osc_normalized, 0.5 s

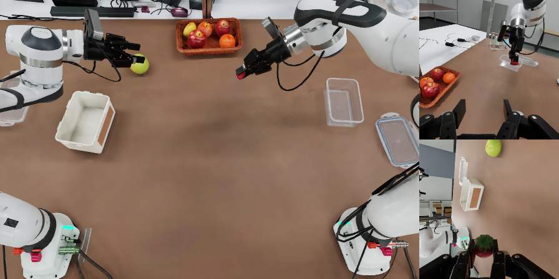R 480 -124 279, -21 81 -55, 19 -52 -83, 28. L 506 211 352, 21 -87 -44, -93 -32 19, 61. Camera -156 -3 1145, 41 -1 -91, -1 -100 0

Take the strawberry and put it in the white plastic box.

[0.058, 0.424, 0.072, 0.293, 0.102, -0.196, 1.00, -0.042, -0.322, -0.094, -0.234, -0.217, -0.257, -0.37]
